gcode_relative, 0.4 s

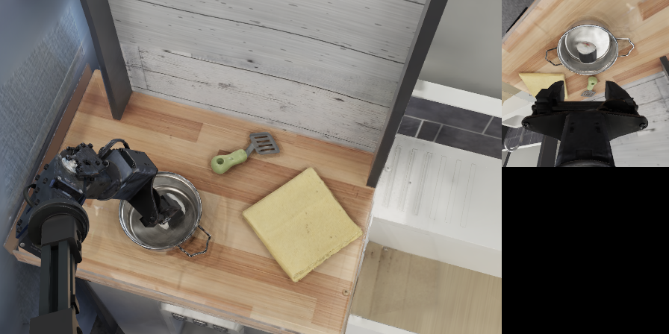R 270 82 105, 39 -29 -87, 60 80 0, 55. Camera -4 -108 851, 40 12 -91, 28 -96 0

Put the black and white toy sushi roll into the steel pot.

G91 G1 X-0.1 Y0.2 Z-0.7 A-0.2 B0.0 C0.2 S55.9
